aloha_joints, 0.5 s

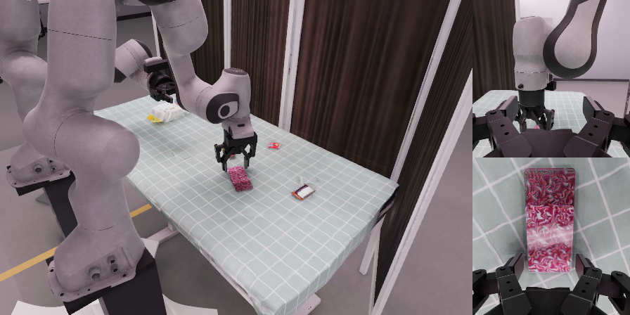R joints 22 19 -9 -143 10 161 71, 458 -160 22, 0 0 -100, -92 38 0, 63. L joints 7 12 0 -147 -84 88 114, 395 47 220, 3 -100 -1, -100 -3 1, 76. Camera -114 -869 679, 52 64 -56, 78 -63 0
[0.123, 0.207, 0.009, -2.573, -1.473, 1.539, 1.992, 0.90, 0.383, 0.338, -0.162, -2.489, 0.169, 2.815, 1.247, 0.74]

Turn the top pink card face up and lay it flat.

[0.123, 0.207, 0.009, -2.573, -1.473, 1.539, 1.992, 0.89, 0.379, 0.358, -0.155, -2.482, 0.177, 2.828, 1.243, 0.80]
